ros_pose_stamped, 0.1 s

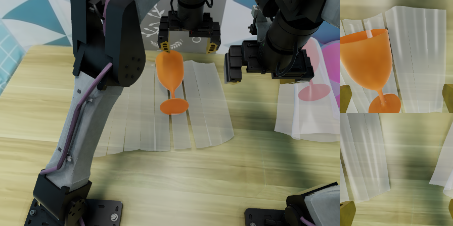R 256 -147 172, 24 0 -97, 3 -100 1, 94. L 394 -1 127, 1 2 -100, 0 -100 -2, 93. Camera -84 3 551, 55 6 -83, 6 -100 -3
right_pose: {position: {x: 0.2558, y: -0.1470, z: 0.1723}, orientation: {x: 0.992, y: 0.017, z: 0.123, w: 0.002}}
right_gripper: {position: 0.0939}
left_pose: {position: {x: 0.3941, y: -0.0009, z: 0.1270}, orientation: {x: -1.000, y: -0.002, z: -0.006, w: 0.008}}
left_gripper: {position: 0.0931}

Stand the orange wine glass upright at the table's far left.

right_pose: {position: {x: 0.2551, y: -0.1469, z: 0.1711}, orientation: {x: 0.993, y: 0.019, z: 0.119, w: 0.003}}
right_gripper: {position: 0.0940}
left_pose: {position: {x: 0.3945, y: 0.0105, z: 0.1273}, orientation: {x: -1.000, y: -0.015, z: -0.006, w: 0.006}}
left_gripper: {position: 0.0941}
